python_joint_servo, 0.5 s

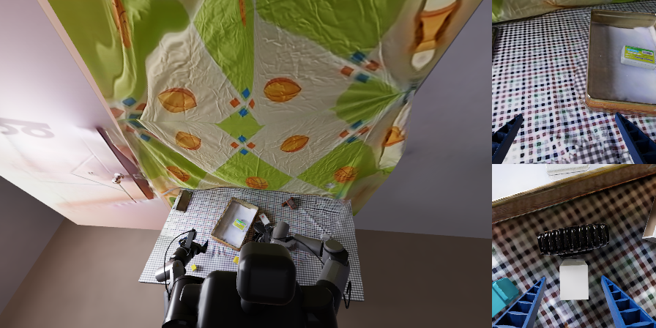R joints -57 -44 76 -93 127 -51 106, 381 -64 42, 21 28 -94, 81 -59 0, 62. L joints 22 10 21 -121 -124 -54 -47, 337 312 125, 78 -21 -59, -24 -97 2, 101. Camera -62 17 1338, 63 4 -78, 7 -100 1
right.servo_j([-1.000, -0.769, 1.323, -1.621, 2.214, -0.885, 1.853])
right.gripper.move(0.062)
left.servo_j([0.385, 0.179, 0.361, -2.115, -2.166, -0.946, -0.821])
left.gripper.move(0.101)

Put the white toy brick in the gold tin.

right.servo_j([-0.975, -0.727, 1.338, -1.544, 2.231, -0.844, 1.837])
right.gripper.move(0.016)
